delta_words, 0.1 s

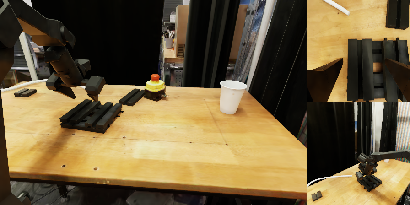R -243 258 569, 11 90 42, 97 0 -25, 86. Camera 325, 0 43 90, 100 -1 0

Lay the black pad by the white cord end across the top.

R right 34 away 32 tipnear 1 cw 2 close 1
